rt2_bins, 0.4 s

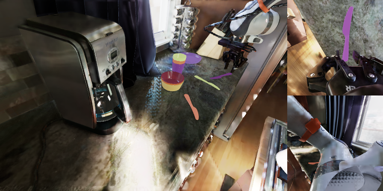R 377 -383 44, -1 -1 -100, 91 -41 -1, 44. Camera 258 541 428, 52 -60 -61, -75 -67 1

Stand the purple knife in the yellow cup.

0 128 128 128 128 128 128 127
